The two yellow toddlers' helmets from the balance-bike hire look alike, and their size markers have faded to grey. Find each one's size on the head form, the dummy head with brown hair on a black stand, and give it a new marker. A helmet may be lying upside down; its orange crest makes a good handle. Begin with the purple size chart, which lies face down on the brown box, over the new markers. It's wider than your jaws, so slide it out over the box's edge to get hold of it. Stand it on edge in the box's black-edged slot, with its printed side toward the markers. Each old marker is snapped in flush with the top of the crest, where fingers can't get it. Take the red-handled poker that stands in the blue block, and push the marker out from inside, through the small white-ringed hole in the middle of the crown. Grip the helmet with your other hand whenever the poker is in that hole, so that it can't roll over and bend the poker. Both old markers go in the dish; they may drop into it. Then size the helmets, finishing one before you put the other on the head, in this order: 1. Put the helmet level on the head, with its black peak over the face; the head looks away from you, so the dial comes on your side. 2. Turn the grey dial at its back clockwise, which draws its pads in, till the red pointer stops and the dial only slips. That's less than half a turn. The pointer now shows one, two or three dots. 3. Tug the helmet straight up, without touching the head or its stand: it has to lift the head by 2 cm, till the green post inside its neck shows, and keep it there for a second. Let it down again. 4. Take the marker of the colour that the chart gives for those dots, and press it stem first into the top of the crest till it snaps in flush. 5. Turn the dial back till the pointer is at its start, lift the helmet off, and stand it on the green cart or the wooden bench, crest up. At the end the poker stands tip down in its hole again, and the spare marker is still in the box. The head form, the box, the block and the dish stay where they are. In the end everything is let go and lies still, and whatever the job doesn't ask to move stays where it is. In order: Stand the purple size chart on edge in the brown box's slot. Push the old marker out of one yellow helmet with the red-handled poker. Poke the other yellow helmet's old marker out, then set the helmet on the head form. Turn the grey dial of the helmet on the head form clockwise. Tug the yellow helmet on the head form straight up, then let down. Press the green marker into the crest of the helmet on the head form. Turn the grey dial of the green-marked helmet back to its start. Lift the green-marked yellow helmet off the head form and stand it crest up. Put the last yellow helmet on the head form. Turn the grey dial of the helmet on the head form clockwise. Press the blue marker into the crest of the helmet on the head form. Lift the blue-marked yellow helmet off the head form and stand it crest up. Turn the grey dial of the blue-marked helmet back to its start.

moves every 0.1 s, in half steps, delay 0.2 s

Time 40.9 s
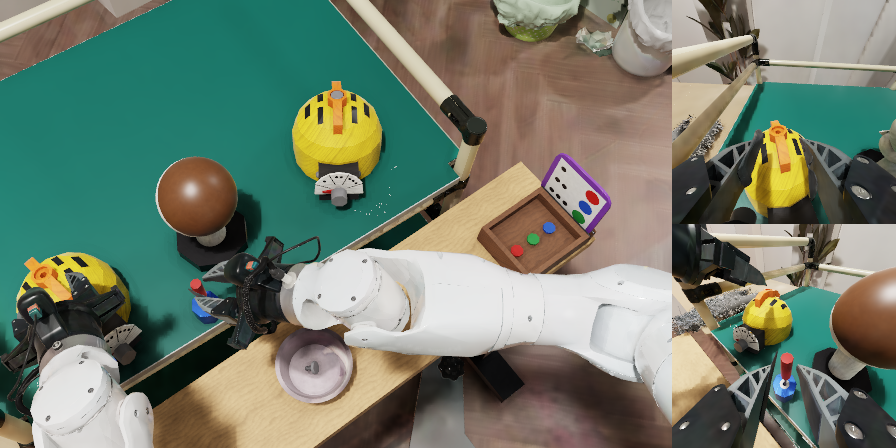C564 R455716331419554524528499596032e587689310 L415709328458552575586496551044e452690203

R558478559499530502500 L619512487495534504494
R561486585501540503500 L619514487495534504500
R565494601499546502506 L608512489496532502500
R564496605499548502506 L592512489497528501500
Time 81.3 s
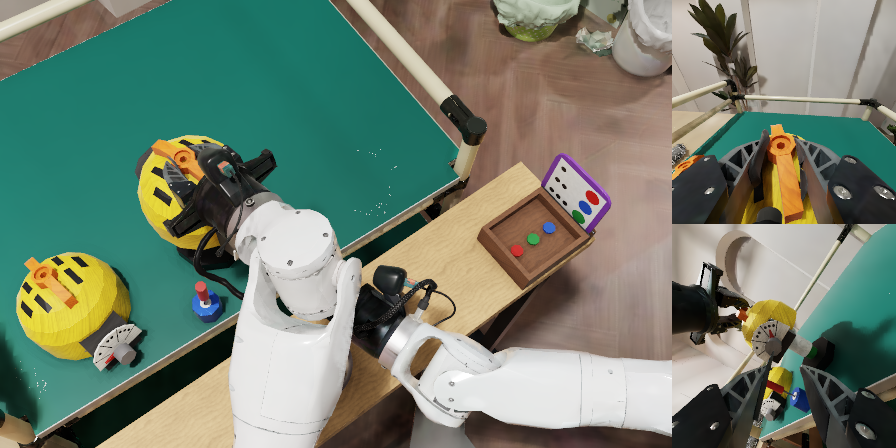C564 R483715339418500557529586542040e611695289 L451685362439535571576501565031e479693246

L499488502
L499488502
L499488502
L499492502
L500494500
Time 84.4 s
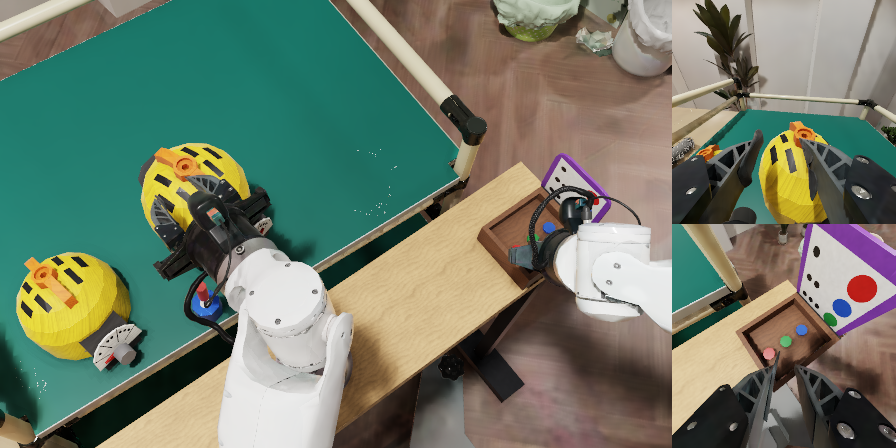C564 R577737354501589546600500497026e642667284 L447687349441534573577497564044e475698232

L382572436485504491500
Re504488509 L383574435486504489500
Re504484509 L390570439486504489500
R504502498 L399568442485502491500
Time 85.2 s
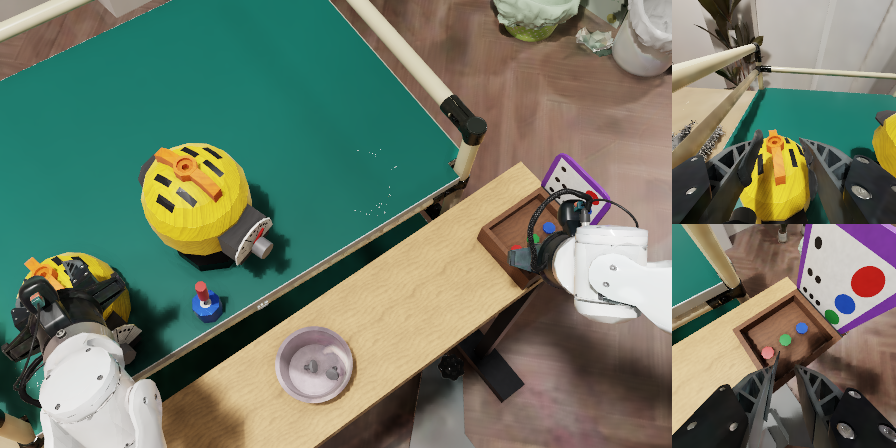C564 R577739354501589545600500497026e643666285 L408706330451549572581495559044e456693209

L500522493
L498522492
L498520492
L500520493
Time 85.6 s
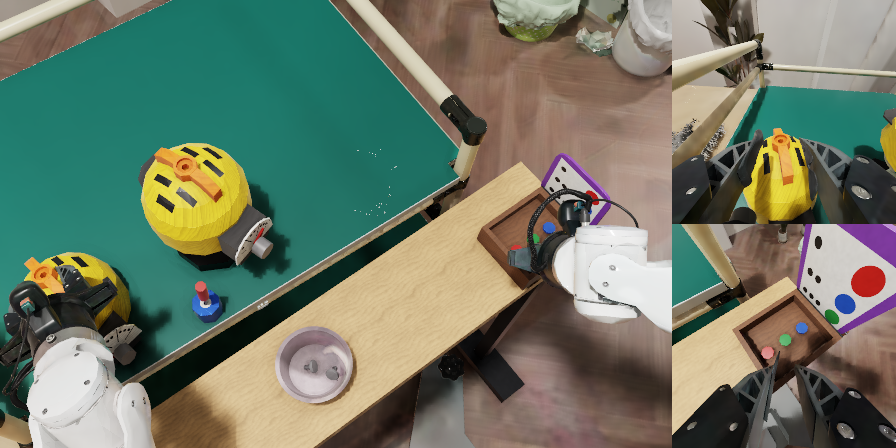C564 R577739354501589545600500497026e643666285 L407706329451550572581495559044e455692208

L500514496
L500510496
L501506498
hold
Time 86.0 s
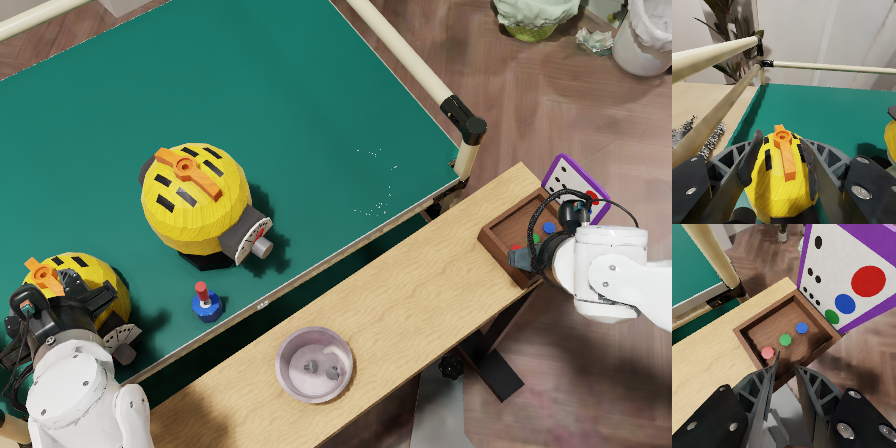C564 R577739354501589545600500497026e643665285 L406708329452551571581495559044e455692208

hold
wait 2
R502510513
R502520527
R504522535
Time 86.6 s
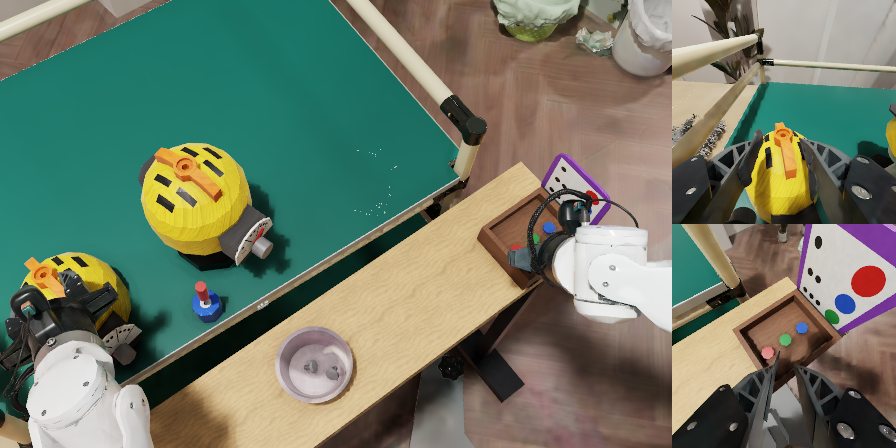C564 R577739354501589545600500497026e642666285 L406709328452552571581495559044e455692208

R502522534
R500520526
R500520519
R500520512
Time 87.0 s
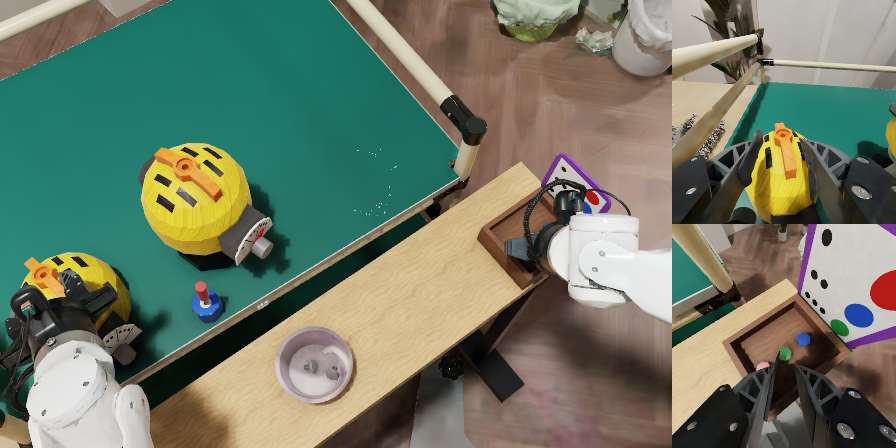C564 R577744361502589545600500497026e640668288 L406709328452552571581495559044e455692208

R499518509
R500510504500502500474
R499504502500502500474
R500500500500500500483
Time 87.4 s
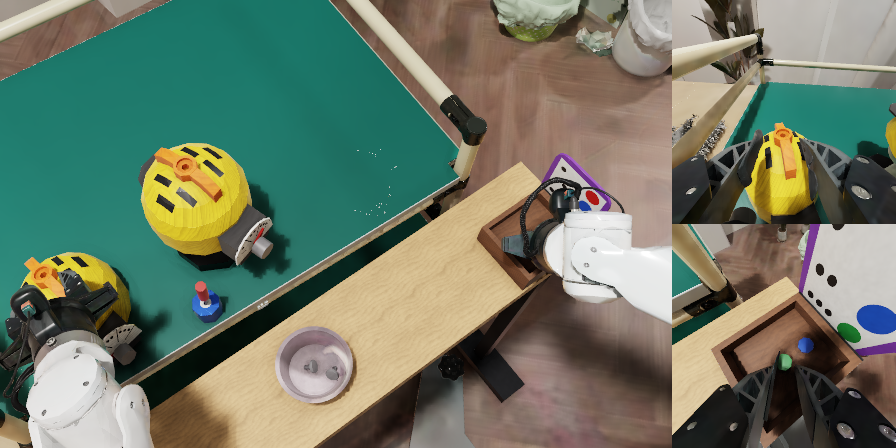C564 R577747362502589545600500497022e639670288 L406709328452552571581495559044e455692208

R500500500500500500483
R500500500500500500483
R500486500
R500470500
R500460500
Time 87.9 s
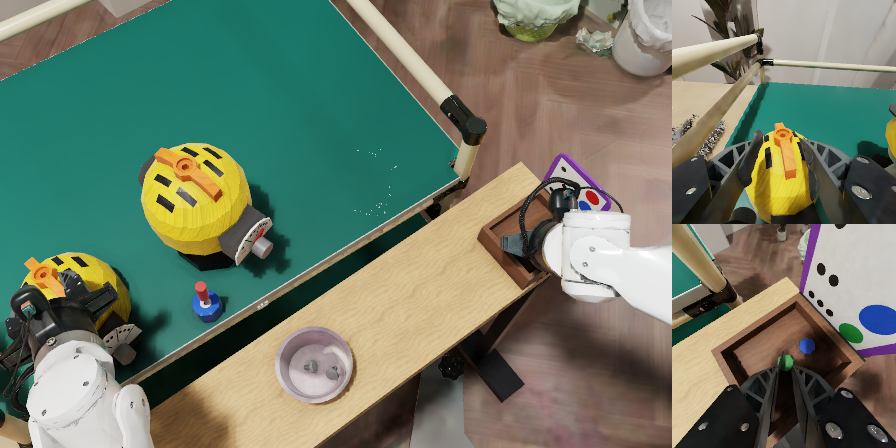C564 R577747362502589545600500496018e639670289 L406709328452552571581495559044e455692208

R500462500
R500478500
R500492500
hold
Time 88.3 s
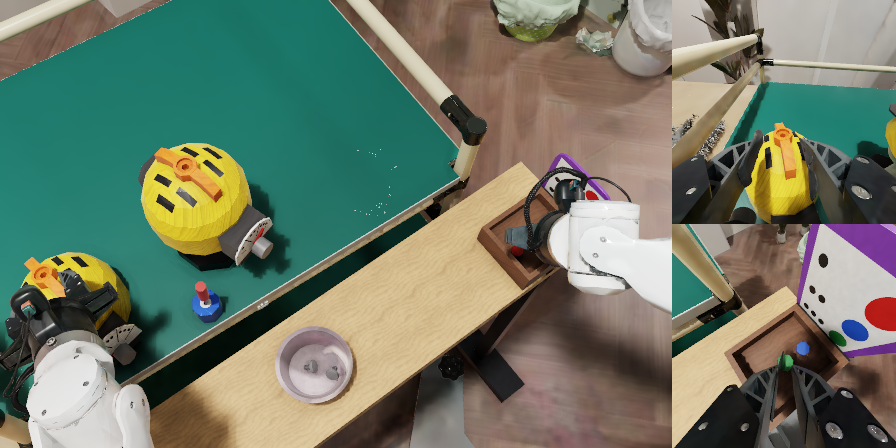C564 R577740363502589546600500496018e640667289 L406709328452552571581495559044e455692208

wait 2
R491466499
R481434500500496500490
R432422507503488502490
R394432505503482502490
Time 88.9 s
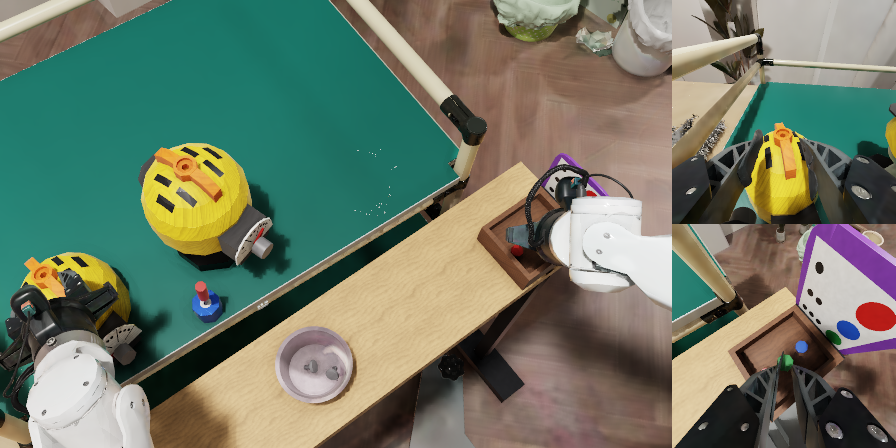C564 R577737362502590544600500496018e639667291 L406709328452552571581495559044e455692208

R369436503503476502490e436530573
R364436503503476502490e421538571
R366434504503478502490
R364436503502478504490
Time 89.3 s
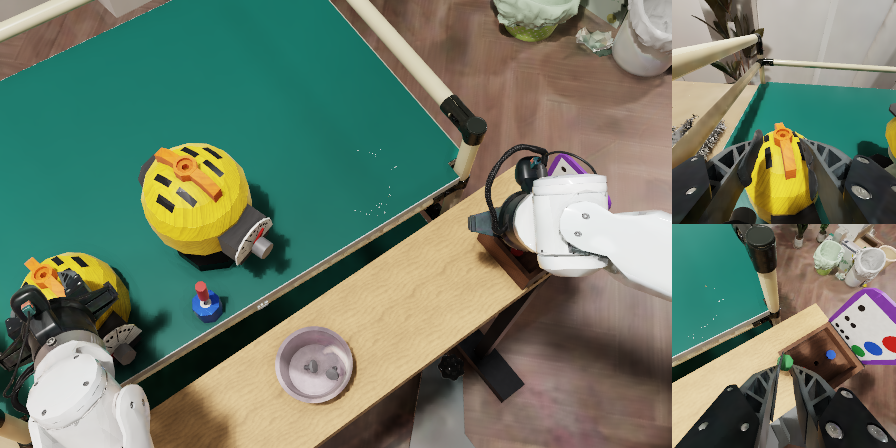C564 R557724362497589545600499508018e631668302 L406709328452552571581495559044e455692208

R372434510503478502490
R374434509504478500490
R373434508504478500490e405430578
R374434507504478500490
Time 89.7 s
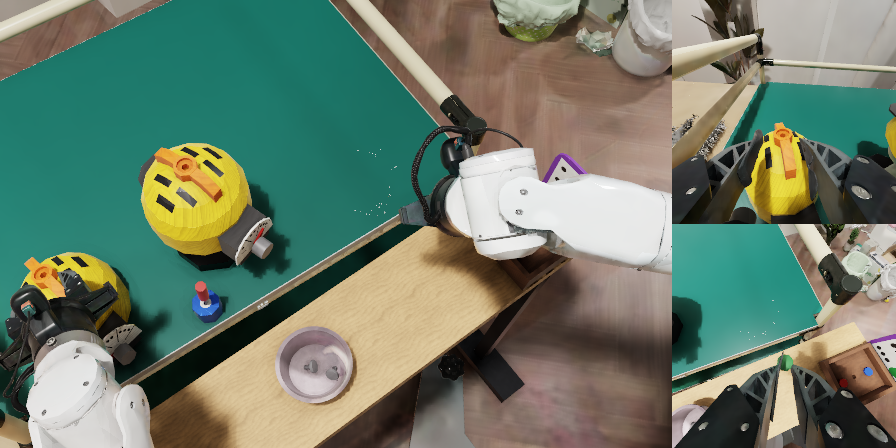C564 R531713361489590543597501524018e615664319 L406709328452552571581495559044e455692208

R374434507504480500490
R373438504504480500490e394450535
R374436507504480500490
R373438504502480501490
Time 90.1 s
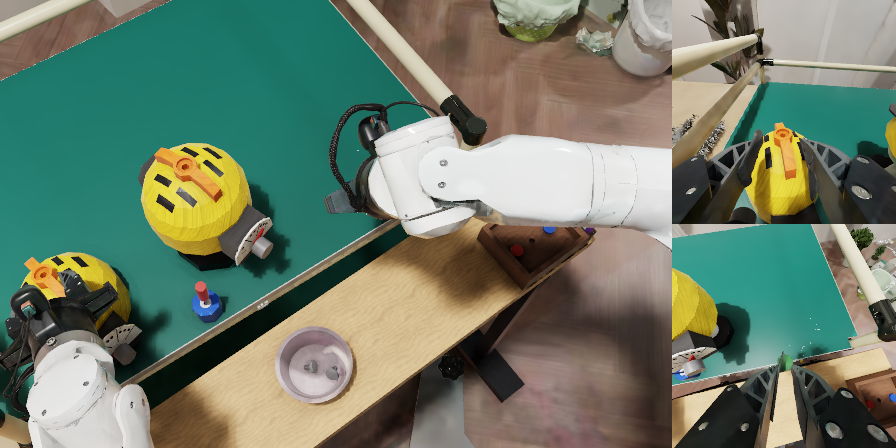C564 R506701361482589542592501538018e595653330 L406709328452552571581495559044e455692208

R374438502502480501490
R376438503502480501490e398438498
R375438500502480501490e399428489
R378436507504482500490
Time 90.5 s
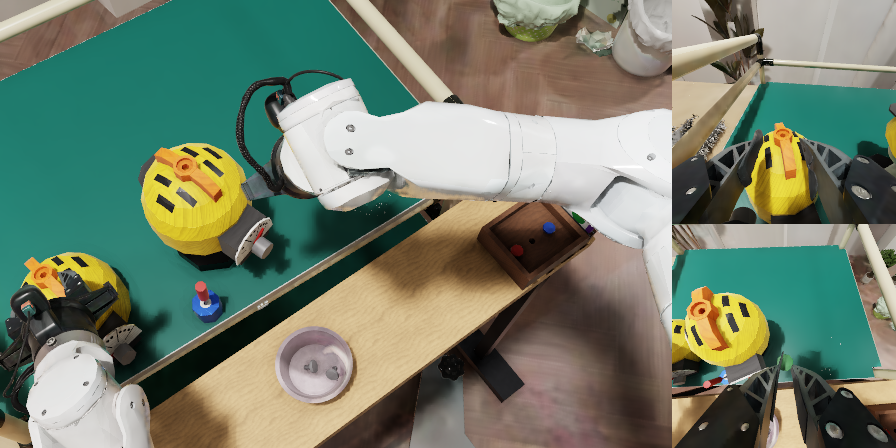C564 R480690360476589539585500552018e573646333 L406709328452552571581495559044e455692208

R392454504502484501490
R408468504502486501490
R449504506500494500490e458470481
R480532502e487484494
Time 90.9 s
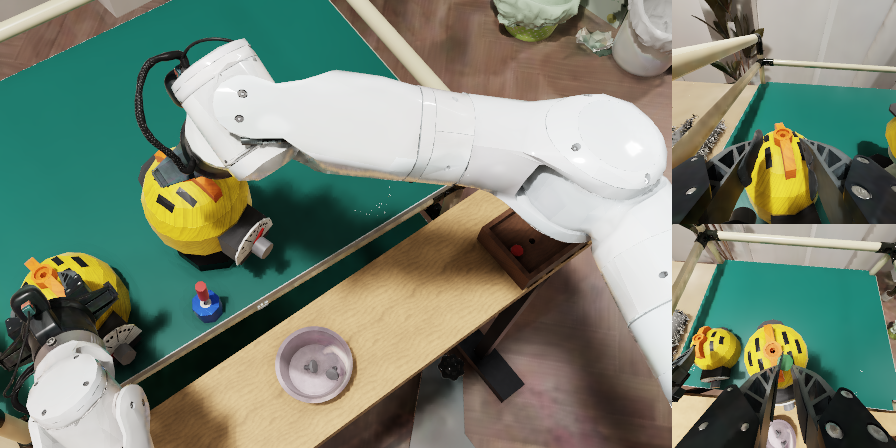C564 R457680360470588536577500564018e555636329 L406709328452552571581495559044e455692208

R501526510
R501508503
hold
hold
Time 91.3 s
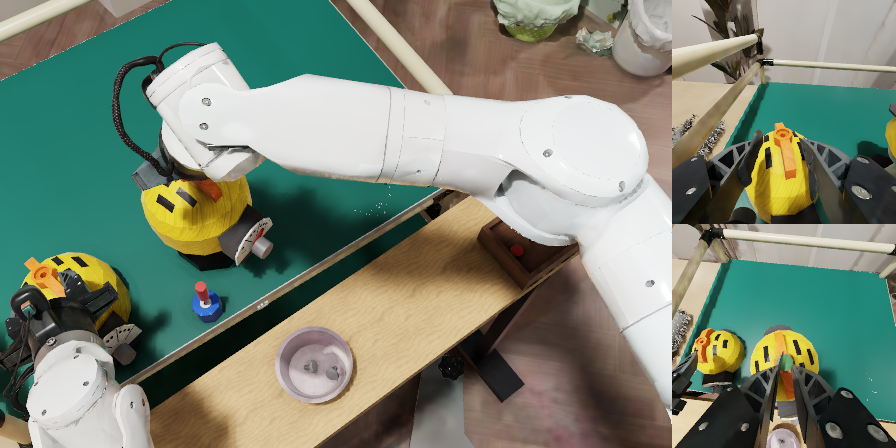C564 R452683361470588536576500565018e550633327 L406709328452552571581495559044e455692208

hold
R499506497502498501490
R502510497
R504514498
R500512500e500488500
R500512500e498486499
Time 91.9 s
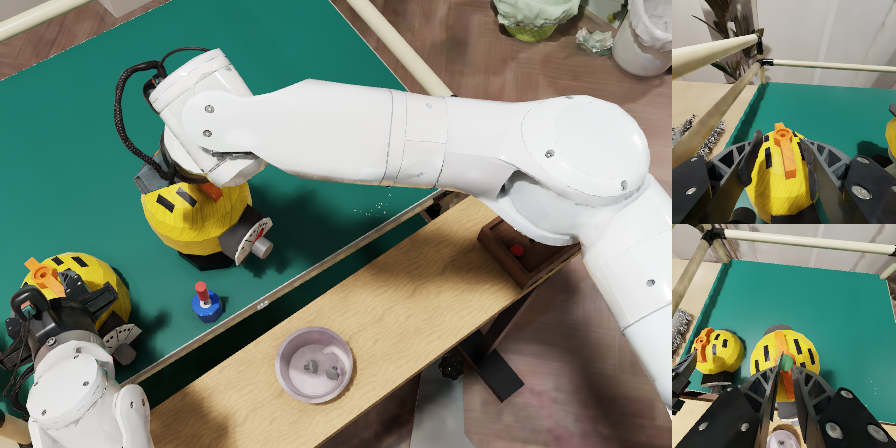C564 R452684360469588536576500565018e551633327 L406709328452552571581495559044e455692208

R502510504
R502512504
R502516504
R500500500
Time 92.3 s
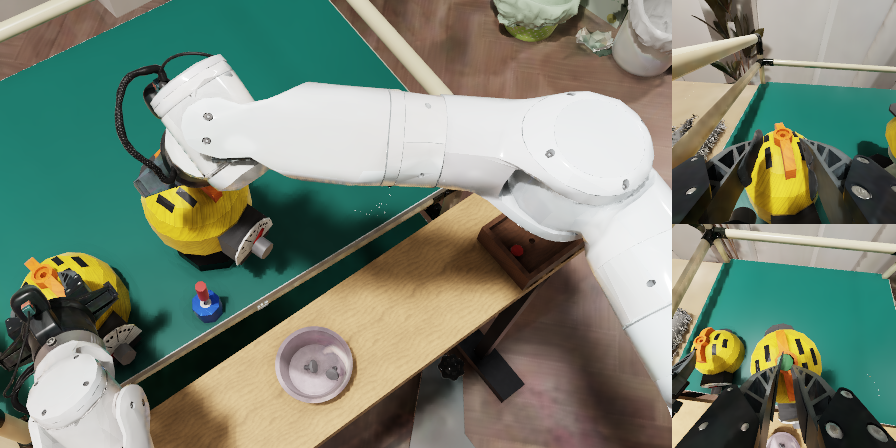C564 R452685360468588536575500566018e551632327 L406709328452552571581495559044e455692208

R500500500500500500490
hold
hold
hold
